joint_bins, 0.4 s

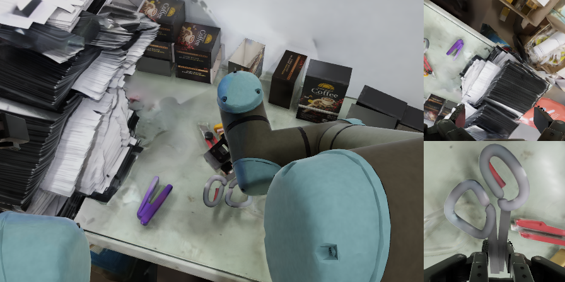R joints 85 -79 127 -146 -98 62, 488 -157 58, 14 -15 -98, 91 40 8, 23. L joints 72 -128 111 -104 -83 -16, 373 262 441, 51 -3 -86, 1 100 -3, 88. Camera -22 74 893, 58 -17 -80, -28 -96 0

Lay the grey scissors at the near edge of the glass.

137 123 139 126 127 63 0 128 128 128 128 128 128 255
